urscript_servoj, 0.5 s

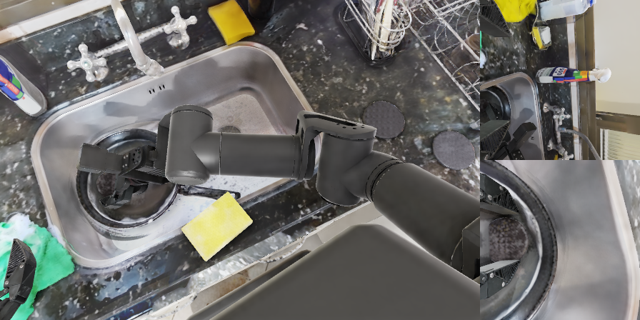R joints -50 -4 67 -75 -41 50 3, 488 210 45, 31 61 -73, 89 -45 0, 68. L joints 33 18 52 -157 45 55 -23, 371 337 314, 92 -25 -29, -26 -97 1, 108. Camera 146 24 821, 31 -15 -94, -45 -89 0
servoj([-0.8775, -0.0631, 1.1638, -1.3077, -0.7098, 0.8641, 0.0539]) # right
rq_move(94) # right
servoj([0.5751, 0.3056, 0.9106, -2.7406, 0.7806, 0.9624, -0.4089]) # left
rq_move(0) # left

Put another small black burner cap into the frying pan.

servoj([-0.9266, -0.1004, 1.1898, -1.3763, -0.8255, 0.8905, -0.0123]) # right
rq_move(69) # right
